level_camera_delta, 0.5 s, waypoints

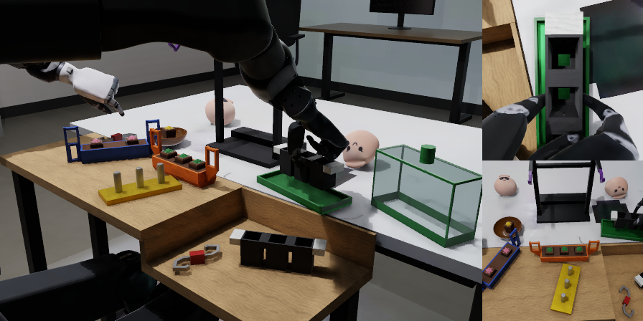R 128 345 937, -18 95 26, 81 0 58, 35, tips -4 92 169, -5 145 185, -15 93 120, -33 96 122, -55 97 119. L -339 336 1291, 30 81 51, 86 0 -51, 34, tips -1 109 159, -1 165 168, 8 104 106, 27 105 107, 46 109 110. Camera 418, 0 34 94, 100 1 0

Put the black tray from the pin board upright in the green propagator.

R497507500500500501465t500500500i500500500 L500500500500500500499t500500500i500500500
